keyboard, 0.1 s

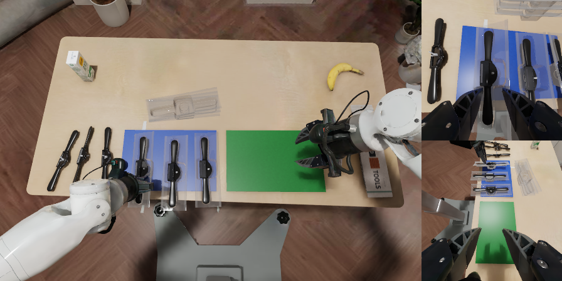R 210 626 163, -47 88 0, 1 0 100, 41. L -227 800 119, 14 93 35, 99 -14 -1, 36. Camera 854, -1 96 29, 100 1 0

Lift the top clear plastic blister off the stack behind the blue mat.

L> r3 s1
